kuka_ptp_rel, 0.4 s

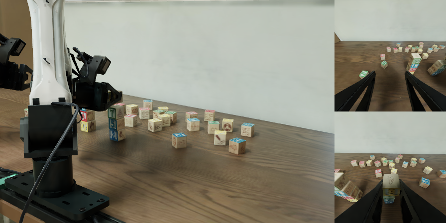R joints 50 101 23 60 48 13, 330 -60 122, 98 -1 -22, 0 -100 2, 30. L joints -45 38 3 15 -43 -14, 248 169 153, 97 1 -25, 1 -100 0, 60. Camera -368 -766 341, 77 59 -25, 61 -79 1

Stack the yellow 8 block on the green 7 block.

R: PTP_REL {A1 0.24, A2 0.46, A3 -0.23, A4 0.68, A5 0.19, A6 0.08}
R: GRIP(19.8)
L: GRIP(60.0)
